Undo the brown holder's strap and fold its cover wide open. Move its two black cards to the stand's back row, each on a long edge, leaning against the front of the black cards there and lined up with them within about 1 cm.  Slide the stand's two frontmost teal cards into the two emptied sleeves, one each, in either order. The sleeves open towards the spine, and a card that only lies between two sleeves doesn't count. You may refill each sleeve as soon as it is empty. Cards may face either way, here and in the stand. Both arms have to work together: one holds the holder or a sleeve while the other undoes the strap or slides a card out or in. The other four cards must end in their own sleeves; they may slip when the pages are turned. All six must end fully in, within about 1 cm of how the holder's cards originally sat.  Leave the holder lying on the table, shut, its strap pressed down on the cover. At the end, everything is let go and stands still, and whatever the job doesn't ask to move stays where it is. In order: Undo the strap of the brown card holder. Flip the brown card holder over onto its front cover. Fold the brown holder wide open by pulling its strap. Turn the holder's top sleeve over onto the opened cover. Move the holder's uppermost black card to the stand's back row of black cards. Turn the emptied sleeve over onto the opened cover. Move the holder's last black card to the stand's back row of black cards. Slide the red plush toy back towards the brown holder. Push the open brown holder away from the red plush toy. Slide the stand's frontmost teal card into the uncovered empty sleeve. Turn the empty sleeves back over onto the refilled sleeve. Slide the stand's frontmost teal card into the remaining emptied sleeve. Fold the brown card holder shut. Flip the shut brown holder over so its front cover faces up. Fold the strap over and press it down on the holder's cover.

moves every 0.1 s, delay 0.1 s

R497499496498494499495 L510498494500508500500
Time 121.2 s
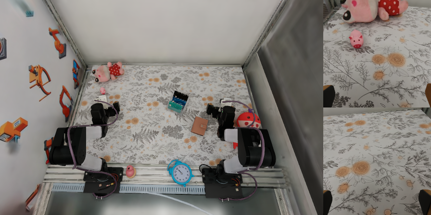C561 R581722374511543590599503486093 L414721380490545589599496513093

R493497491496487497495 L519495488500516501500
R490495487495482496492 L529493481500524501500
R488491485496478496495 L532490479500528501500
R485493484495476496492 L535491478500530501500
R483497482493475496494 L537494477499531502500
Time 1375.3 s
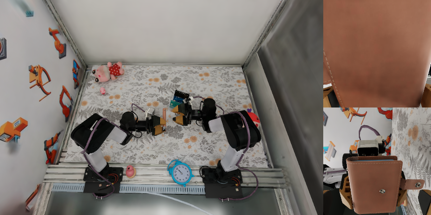C561 R509706349400505502505600496092 L501703333600502498502400503077

R487499501497498503500
R489495502499499503500
R490492503501500503500
R490490504503500503500
R489492504503500502500
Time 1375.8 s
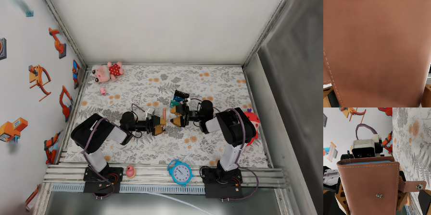C561 R505707348400503500503600492092 L501703333600502498502400503077

R489494505503500501500
R491494505
R494494505
R496496505
R497496505
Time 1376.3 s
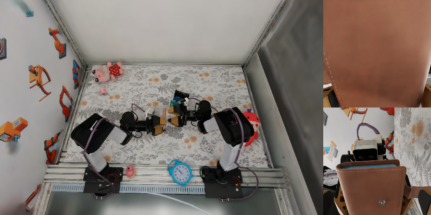C561 R503707348400502500502600492092 L501703333600502498502400503077

R497496505
R497496505
R497496504
R497496504
R497496504
R497496504
R497496504
R497496504
R498497503
hold
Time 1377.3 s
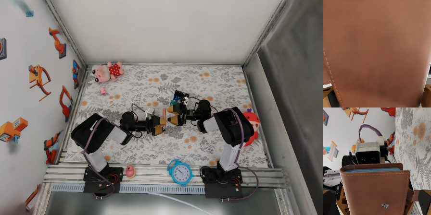C561 R502706349400502500502600494092 L501703333600501498502400503077

hold
hold
hold
hold
hold
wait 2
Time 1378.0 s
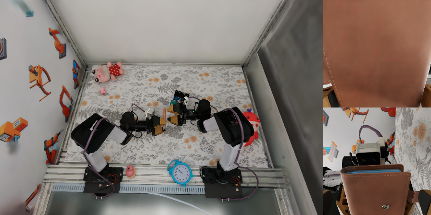C561 R502706349400502500502600494092 L501703333600501498502400503077

hold
R494500500
R490500499
R489501499
R491502500
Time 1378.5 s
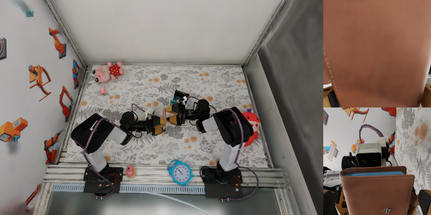C561 R499705349400502499502600495092 L501703333600501498502400503077

R493503502
R492502502
R494502502
R493502501
R493502501
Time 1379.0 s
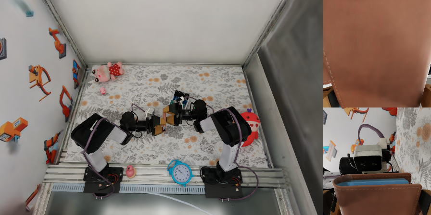C561 R496706349400502499502600495092 L501703333600501498502400503077

R495503501
R497503501
R500503502
R500502502
hold
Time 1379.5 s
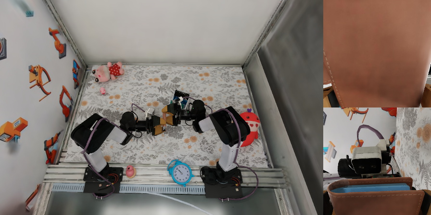C561 R495706349400502500502600495092 L501703333600501498502400503078

hold
hold
R501502500
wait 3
R501501500499500500495
R501500500499500500495
R501500500499501500492
R501500500499500500492
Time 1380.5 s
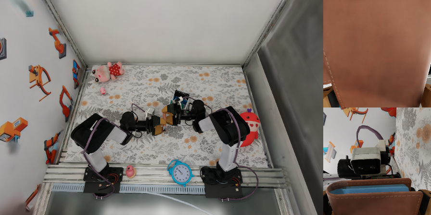C561 R495706349400502500502600495087 L501703333600501498502400503078

R501500500499500500492
R501500500499500500492
R501500500499500500492
R501500500499500501492
R501500500499500501495
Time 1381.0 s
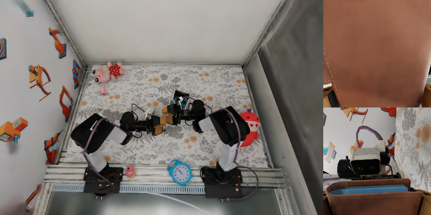C561 R495706349400502500502600495078 L501703333600501498502400503078

R501500500499500501495
R501500499500500500506
R501499499
hold
hold
L500500500500500500516
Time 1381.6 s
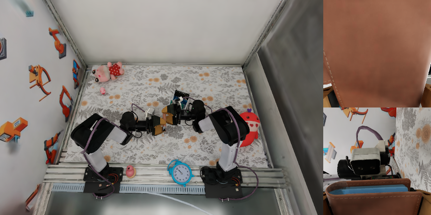C561 R495706349400502500502600494078 L501703333600502498502400503078

L500500500500500500516
L500500500500500500510
hold
R501498500
R501498500 L500502500
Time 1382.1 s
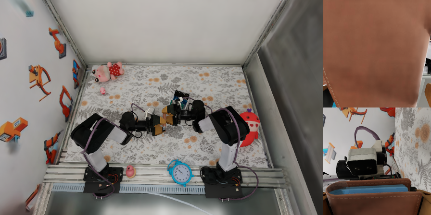C561 R495707349400503500503600493078 L501703333600501498501400502092

R501498499 L500503500
R501498500 L500502500
R501498500 L500502500
R501498500 L500502500
R501498500 L500502500
R500498499 L500502500
R500498500 L500503500
R501498500 L500502500
R501498500 L500502500
R500498500 L500502500
R500498499 L500502500
R501498500 L500502500
R501498500 L500502500
R500498499 L494502500
R501498500 L488502500
R501498500 L479503499499500502500
R501498500 L474504496498501505500
R500498500 L474506494497503507500
R500498499 L476508493497504509500
R501498500 L478510492497504510500
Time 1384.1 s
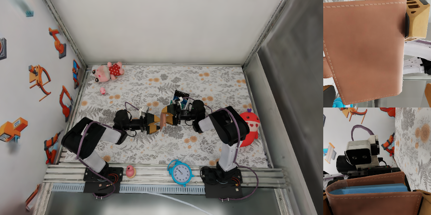C561 R495707349400503500503600493078 L492700335600504501504400500092

L478512492496504510500
L486515492494504509500
L487516492492504509500
L489513493493504508500
R500498499 L487508495494503507500
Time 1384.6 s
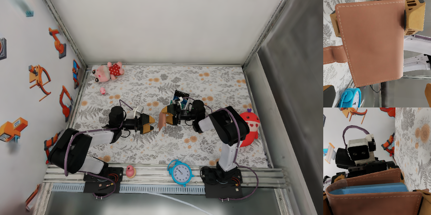C561 R495707349400503500503600493078 L485702334599514501514401499092

R500498499 L491506495495503505500
L493507494494504505500
L493506494494504504500
L491503495495504504500
L490501495496503504500
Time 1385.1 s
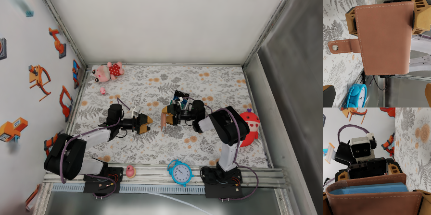C561 R495707349400503500503600493078 L482704335598520501520402500092

L492501494496504503500
L495501493495504502500
L498501493495504501500
L499500493495503500500
L500498495496503499500
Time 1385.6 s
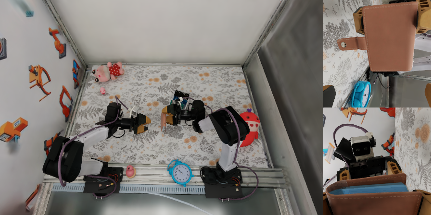C561 R495707349400503500503600493078 L480704334597525500525403500092

L500497496496502498500
L500497497497502498500
L500497497496502498500
L500497497496502498500
L500497497496502498500
L500497497496502498500
L500497497496502498500
L500498497497502499500
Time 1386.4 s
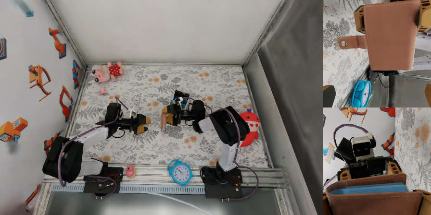C561 R495707349400502500502600494078 L480704334597524500524403500092

L500498498497502499500
hold
hold
hold
hold
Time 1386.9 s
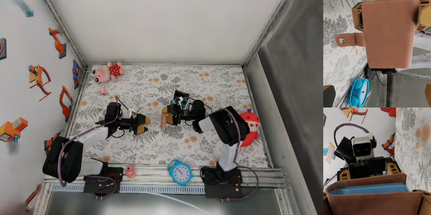C561 R495707349400502500502600494078 L480703333597523498523403502092

hold
hold
L500502500
L500502500
R506500494500500497500 L494503500499500505500
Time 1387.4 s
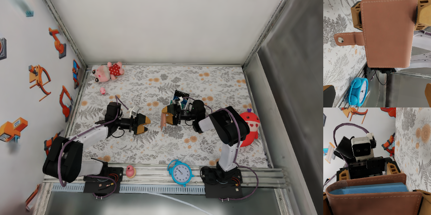C561 R495707349400502500502600494078 L480703333597523497523403502092

R512499489501501494500 L488503500499500509500
R517499484501501492500 L483503499500500513495
R519503485500501490500 L481507495499500515495
R520511486498502488500 L480511491498500517492
R520516485496501486500 L479512490497500518492
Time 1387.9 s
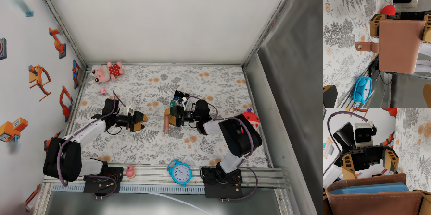C561 R500701344400508502508600502078 L475702336594533498533405500086

R523519488494501484500 L485514490505504515493
R527521494493501482500 L492516490512508512500
R529521498492501481500 L497518491518511509500
R529518499493500481500 L500518493521513508500
R529515496494499482500 L501517495523513507500
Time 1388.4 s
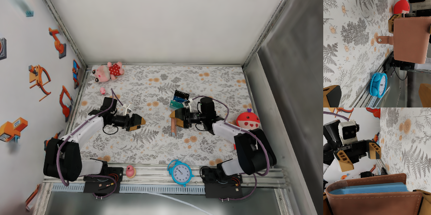C561 R509703342403525505525597502078 L472704335590543498542411483079

R530514492493498482500 L502517495523514507500
R530513490493498482500 L503517495524514506495
R530510489493498482500 L503518496524515506495
R531509489493498483500 L502518496524515506500
R533508488493498483500 L502519497525515506500
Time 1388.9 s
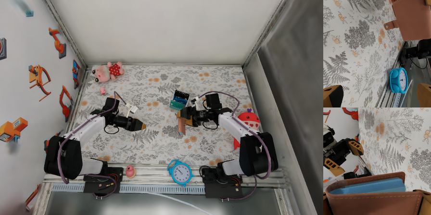C561 R520706343411545506545589502078 L473708333588547495539421452075

R533507488493498484500 L503518497526514506500
R533507488492498484500 L503518497526515505500
R532507487491498484500 L503519497526515505500
R532507488491498485500 L502521497526514505500
R532508487490498485500 L502522496526514506495
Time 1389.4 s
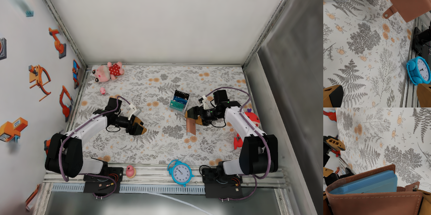C561 R533707343422562508562578503078 L474710333586550495529442424075

R533508487490498485500 L502522495526514506495
R529508487489498485500 L502520496526514506500
R526509487489499486500 L502520496526514505500
R517508487488499491500 L501517497519510505500
R516508487488500492500 L501517497517510505500
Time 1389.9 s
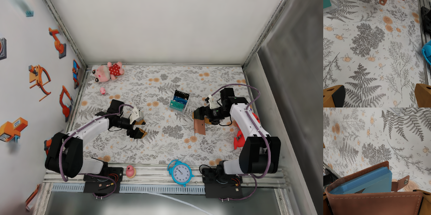C561 R544708343434575508575566504078 L475714332584553496516468407071

R514506489489500492500 L501516497516509504500
R514505490489500492500 L501517496515509504500
R510504490489500495500 L500516495511506504500
R510504490489500496500 L500516495510505504495
R510505489489501496500 L500516495510505504495
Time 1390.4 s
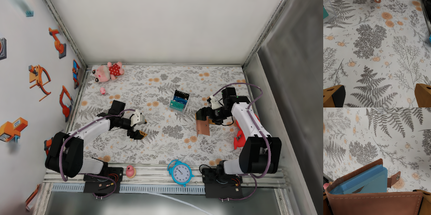C561 R548709342441581508581559504078 L476716332584555498507485401069

R511504490489501495500 L500515495510506504500
R511504490489501495500 L500514496511506504500
R509503490489500496500 L500514496509505504500
R506503489489500498500 L500514495506503504500
R504502489489500499500 L499513495503502504500
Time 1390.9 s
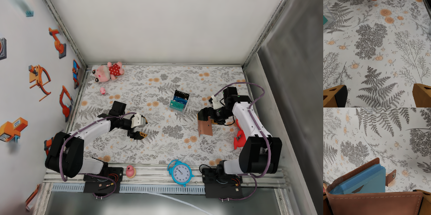C561 R551710343447584508584553503078 L476717332583556499501497400067

R502502489489501500500 L499512495501501503500
R501502490489501500500 L498512495500500503500
R501502490489501501500 L498512495500500503500
R501501490489501501500 L499512495500500503500
R500501490489501501500 L499512495499499503500
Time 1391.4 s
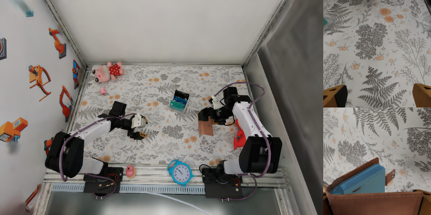C561 R552710342447585507585553503078 L476718332583556499499499400067

R500501490489501501500 L499512495499499503500
R500501490489501501500 L498512494499499503500
R500502490489501501500 L498512494498499503500
R500502489489501501500 L498512494498499503500
R500502489490501501500 L499511494498499503500
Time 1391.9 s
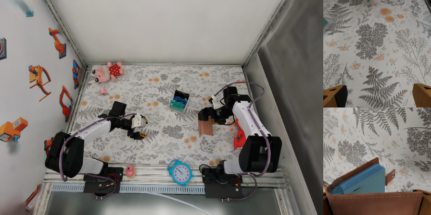C561 R552710343447585506585553503078 L476718333583556499499499400067

R500501489491501501500 L499511494499499503500
R500501489491501501500 L499511494498499503500
R500501489491501501500 L498511494499499503500
R500501489491501501500 L498511494498499503500
R500501489491501501500 L498511494498499503500
R500501490492501501500 L499511494498499503500
R500500491492501501500 L499511494498499503500
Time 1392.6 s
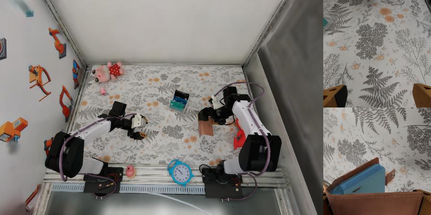C561 R552710342447585504585553501078 L476718333583556499499499400067

R500500492494501501500 L498511494498499503500
R500499494495501501500 L499511494498499503500
R500500494496501501500 L499511494498499503500
R499500494496500501500 L498511494498499503500
R499500494496500501500 L498511494498499503500
R499500494496500501500 L498511494498499503500
R499500494496500501500 L498511494498499503500
R499500495496500501500 L499511494498499503500
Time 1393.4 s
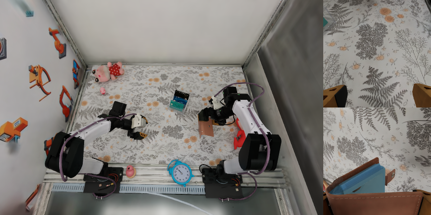C561 R552710341447585502585553499078 L476718332583556499500499400067

R499500496497500501500 L499509495
R499499497 L500506498
R499499498 L500504500
R499499498 L500503499
R499499498 L500503499
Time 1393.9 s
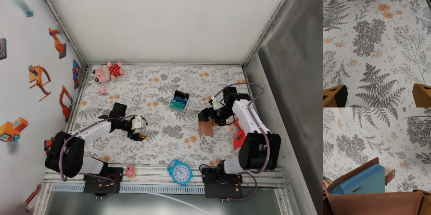C561 R552711340447585501585553498078 L476720331582558499499498400067

R499499498 L500503499
R498505498 L500503499
R497511498 L500503499
R495516498 L500503499
R492520498 L500503499
R489521498 L500503499
R486520499
R483519500500501500500
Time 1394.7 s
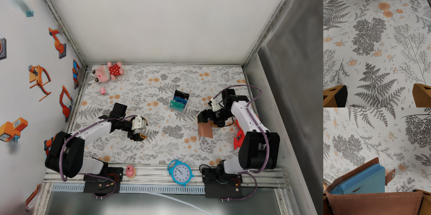C561 R551715340447585500585553498078 L476720331581558499500498400067

R482519500500501499500
R487516500
R491517499499501497500
R494519499499501496500
R494520498499501495500
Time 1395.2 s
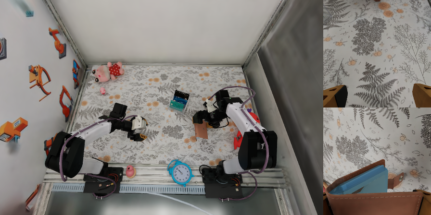C561 R545717340446584500584554498078 L476721331581558499500498400067

R497520498499501495500
R498520498499501495500
R499521498499501494500
R498523498499500493500
R499524498499500493500
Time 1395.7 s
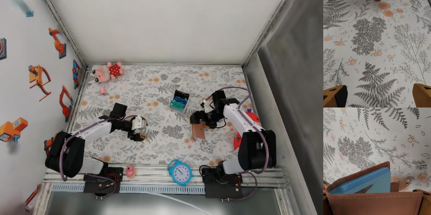C561 R541718340445583500583555498078 L476721331581558499500498400067

R502522498499501493500
R505521498499501493500
R507520498500501493500
R508520497500500492500
R508519497500500492500
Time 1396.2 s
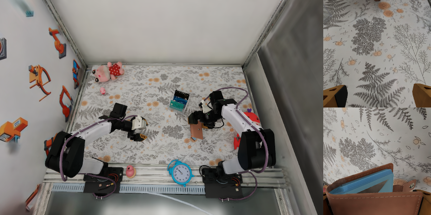C561 R540719340444583500583556497078 L476721331581558499500498400067

R508519497500500492500
R509519497499500492500
R509519497499500492500
R509519497499500492500
R509519497500500492500
R509519497500500492500
R509518497499500492500
R511517497499500492500
